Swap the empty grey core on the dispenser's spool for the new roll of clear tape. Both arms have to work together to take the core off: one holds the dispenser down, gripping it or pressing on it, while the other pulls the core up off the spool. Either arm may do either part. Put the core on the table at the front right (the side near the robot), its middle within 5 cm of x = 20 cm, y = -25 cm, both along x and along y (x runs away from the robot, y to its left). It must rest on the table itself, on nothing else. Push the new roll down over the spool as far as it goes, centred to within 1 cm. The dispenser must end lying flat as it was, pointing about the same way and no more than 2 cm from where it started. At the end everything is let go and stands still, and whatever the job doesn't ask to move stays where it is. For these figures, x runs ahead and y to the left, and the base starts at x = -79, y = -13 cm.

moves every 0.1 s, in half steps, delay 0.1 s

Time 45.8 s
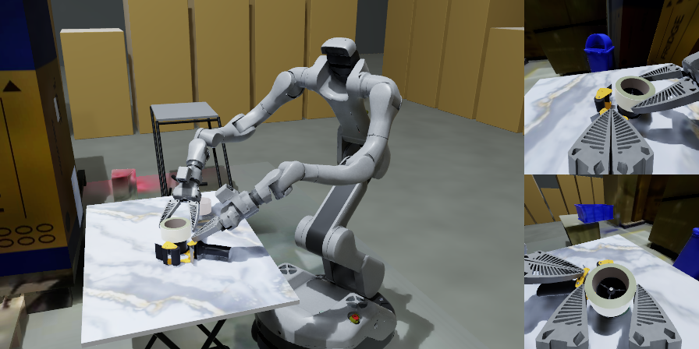C519 R423687623483563424402498521111e485636760 L441686609417556497495499600000e590634643 E500533

R500526500
R501522501
R500520500
R500518500
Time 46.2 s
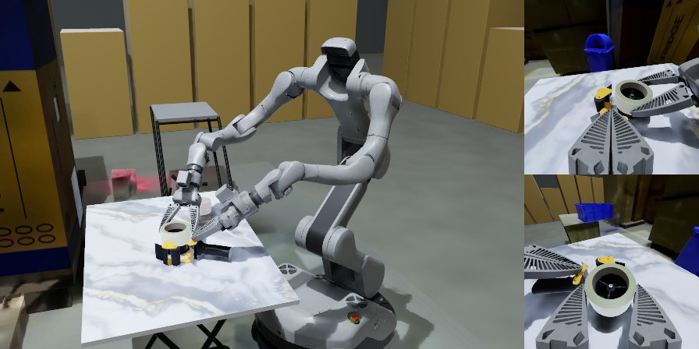C519 R423691623483563424402498521111e486637760 L441686609417556497495499600000e590634643 E500533

R500514500
R500512500
R500514500
R500514500
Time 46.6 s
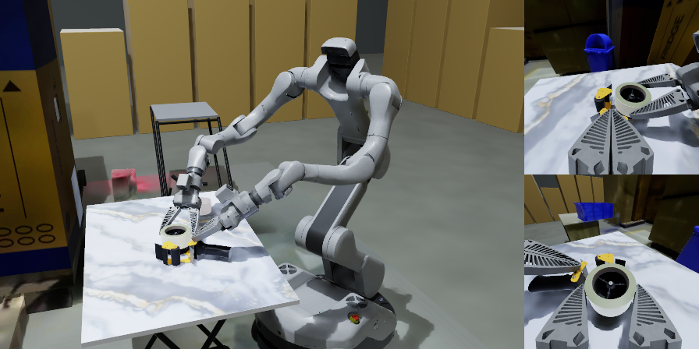C519 R423694623483563424402498521111e486638760 L441686609417556497495499600000e590634643 E500533

R500512500
R500510500
R500510500
R500510500
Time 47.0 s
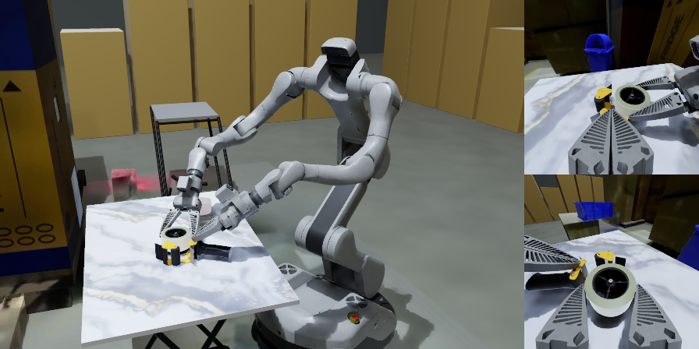C519 R423696623483563424402498521111e487638760 L441686609417556497495499600000e590634643 E500533

R500508500
R500508500
R500508500
R500508500
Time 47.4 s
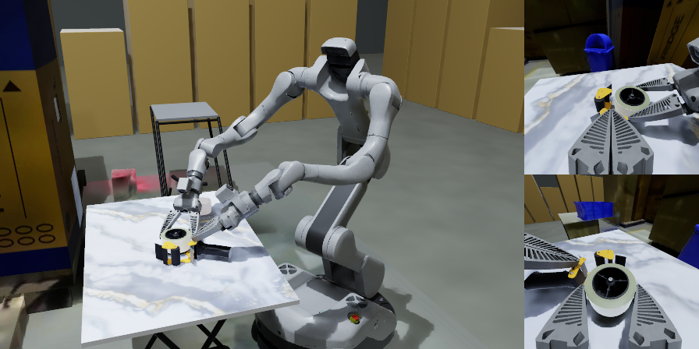C519 R423697623483563424402498521111e487638759 L441686609417556497495499600000e590634643 E500533

R500506500
R500506500
R500506500
R500508500
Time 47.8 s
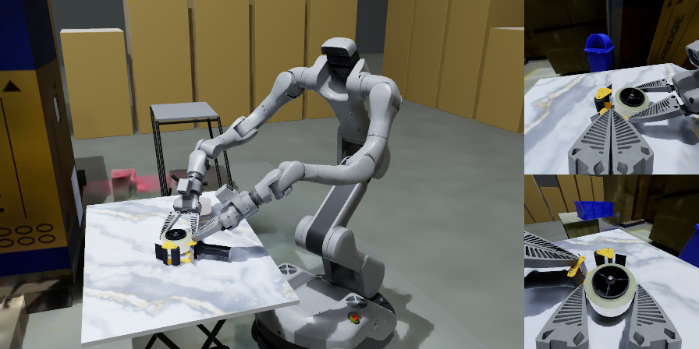C519 R423699623483563424402498521111e487639759 L441686609417556497495499600000e590634643 E500533

R500508500
R500508500
R500506500
R500506500
